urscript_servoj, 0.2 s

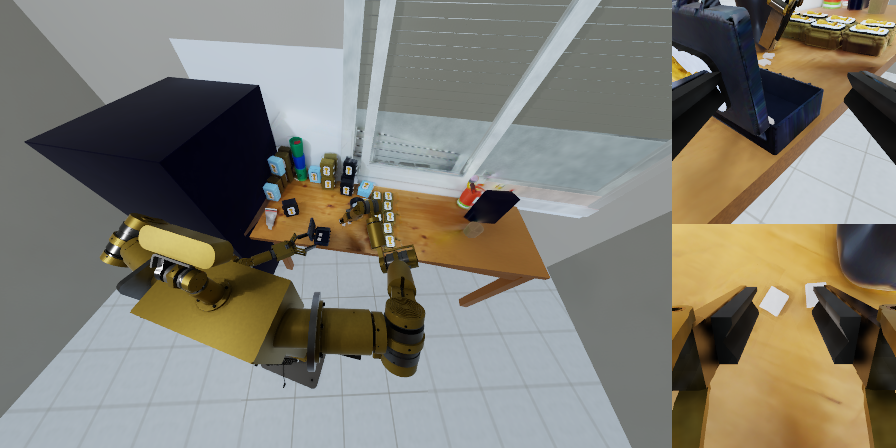R joints -42 75 70 -68 27 82 -4, 640 -148 53, 41 25 -88, 54 -84 1, 39. L joints 65 72 -1 -89 59 54 -99, 425 2 87, 74 -63 -22, -65 -76 0, 80. Camera -88 -302 1031, 57 17 -80, 30 -95 0
servoj([-0.7366, 1.3147, 1.2131, -1.1812, 0.4646, 1.4338, -0.0635]) # right
rq_move(146) # right
servoj([1.1373, 1.2593, -0.0227, -1.5595, 1.0234, 0.9386, -1.7313]) # left
rq_move(30) # left

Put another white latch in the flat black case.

servoj([-0.7353, 1.4155, 1.1925, -1.1748, 0.2705, 1.4508, 0.2128]) # right
rq_move(147) # right
rq_move(26) # left
